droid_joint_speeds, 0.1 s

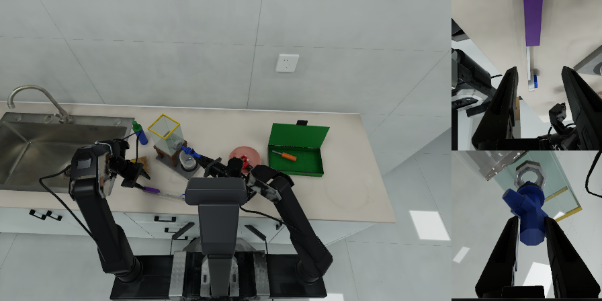R joints 45 135 -58 -82 12 -154, 384 91 142, 55 83 -1, -69 46 56, 20. L joints 8 109 -71 49 -25 -65, 294 311 93, -5 -39 -92, 97 -24 5, 40. Camera -95 -14 981, 52 -1 -85, 0 -100 1

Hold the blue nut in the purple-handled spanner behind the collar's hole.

[0.00, 0.00, -0.05, 0.07, 0.00, 0.00, 1.00, 0.01, 0.11, -0.05, 0.03, 0.06, 0.01, 0.63]
